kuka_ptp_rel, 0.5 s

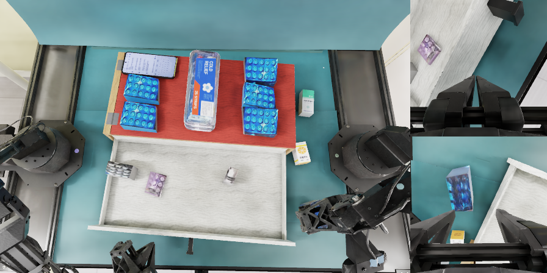R joints 40 -16 43 2 61 -67, -162 -282 117, -3 1 -100, -27 96 2, 58. L joints -57 33 3 39 79 -93, -255 143 48, 60 -34 -73, -78 -45 -43, 0. Camera -163 5 806, 28 0 -96, 2 -100 1

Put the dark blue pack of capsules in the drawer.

R: PTP_REL {A1 4.88, A2 -0.79, A3 0.80, A4 -0.79, A5 0.52, A6 2.56}
R: GRIP(59.8)
